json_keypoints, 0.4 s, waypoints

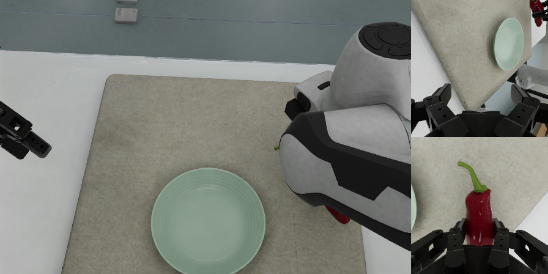R 421 -135 108, -2 -1 -100, 58 -81 -1, 38. L 373 321 206, -23 -63 -74, -25 -70 67, 85. Camera 108 34 757, 50 5 -87, 9 -100 0
{"right": {"points": [423.6, -134.1, 227.9, 403.8, -111.5, 108.2, 437.4, -158.7, 107.8]}, "left": {"points": [400.8, 397.2, 295.3, 360.3, 284.9, 241.6, 386.6, 358.0, 171.2]}}

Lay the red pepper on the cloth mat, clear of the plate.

{"right": {"points": [407.8, -158.7, 191.8, 402.2, -150.2, 71.8, 413.5, -166.7, 71.8]}, "left": {"points": [400.8, 397.3, 295.1, 360.3, 284.9, 241.5, 386.4, 358.1, 171.0]}}
